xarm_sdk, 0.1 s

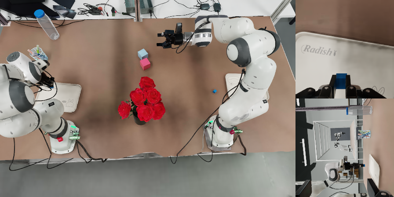R 518 -112 280, -1 100 0, 0 0 -100, 89. L 294 627 117, 4 -3 -100, 3 -100 3, 18. Camera -283 -9 1227, 38 -3 -93, -4 -100 1
right.set_servo_cartesian([518.0, -112.4, 280.3, -90.0, 0.1, 0.8])
right.set_gripper_position(847)
left.set_servo_cartesian([294.5, 626.7, 117.1, 178.0, -2.1, 1.9])
left.set_gripper_position(176)

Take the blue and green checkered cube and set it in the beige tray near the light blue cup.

right.set_servo_cartesian([518.0, -112.2, 280.2, -90.0, 0.1, 0.8])
right.set_gripper_position(850)
left.set_servo_cartesian([288.3, 628.7, 76.8, 179.6, 0.0, 0.5])
left.set_gripper_position(3)
